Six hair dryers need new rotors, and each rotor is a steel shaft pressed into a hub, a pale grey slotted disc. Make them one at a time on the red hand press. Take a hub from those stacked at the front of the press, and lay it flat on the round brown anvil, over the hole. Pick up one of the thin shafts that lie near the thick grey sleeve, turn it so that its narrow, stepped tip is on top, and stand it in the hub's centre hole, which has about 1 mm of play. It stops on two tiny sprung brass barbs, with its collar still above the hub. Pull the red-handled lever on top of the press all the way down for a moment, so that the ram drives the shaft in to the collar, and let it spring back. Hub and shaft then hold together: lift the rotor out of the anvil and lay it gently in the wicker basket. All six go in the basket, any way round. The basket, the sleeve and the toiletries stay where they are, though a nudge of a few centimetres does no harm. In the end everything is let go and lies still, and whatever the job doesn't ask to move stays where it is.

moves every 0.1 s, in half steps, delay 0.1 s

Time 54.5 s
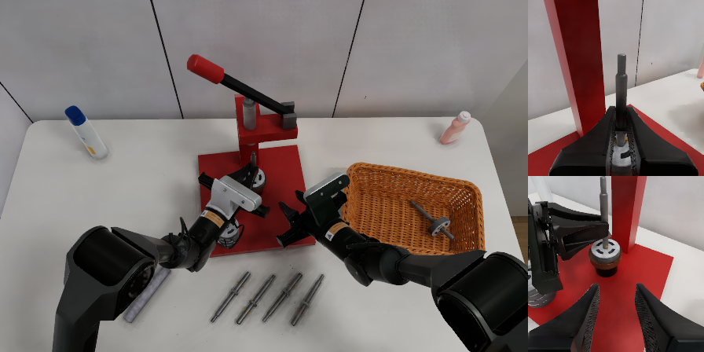C562 R514704343447545572581500559036 L496700361551509586586501449010

L494498499
L494498499
L495500497
L497502496
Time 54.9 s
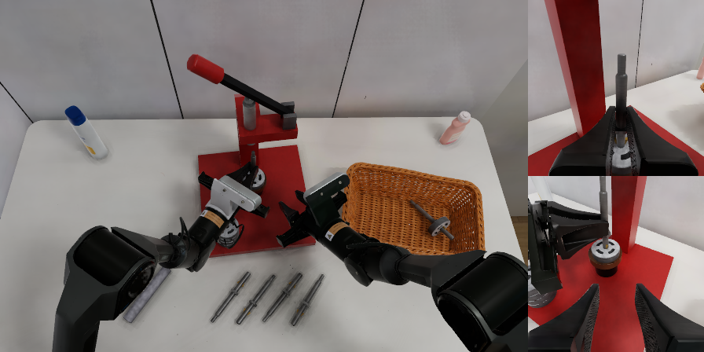C562 R514704343447545572581500559036 L496700361551508586586501449010

hold
hold
hold
L500502500500500500520
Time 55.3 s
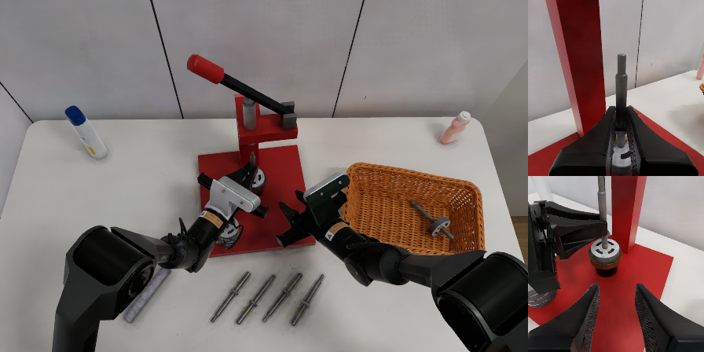C562 R514704343447545572581500559036 L496700361551508586586501449010

L500500500500500500520
L500500500500500500515
hold
hold
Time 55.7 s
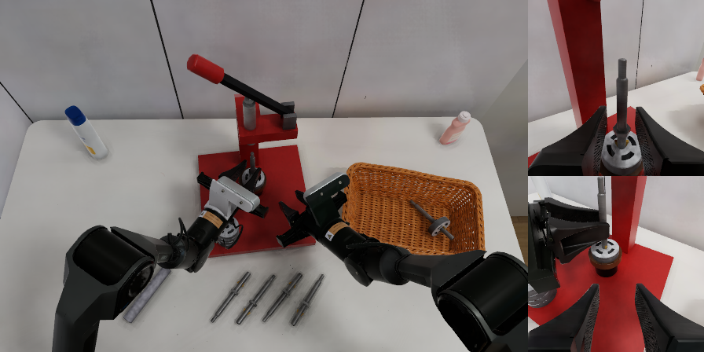C562 R514704343447545572581500559036 L496699361551507586586501449028

hold
hold
L488492482
L479480463496500503500
